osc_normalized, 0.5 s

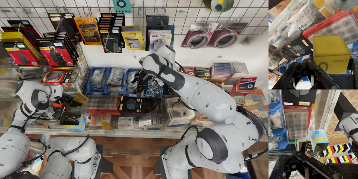R 364 -9 343, -23 55 -80, -97 -12 20, 88. L 291 351 278, 17 -50 -85, 63 71 -30, 58. Camera -126 -31 1190, 49 1 -87, 2 -100 -1

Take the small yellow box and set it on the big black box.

[-0.002, 0.001, 0.002, 0.000, 0.000, 0.000, -1.00, -0.162, 0.743, -0.034, 0.341, 0.091, 0.620, 0.57]
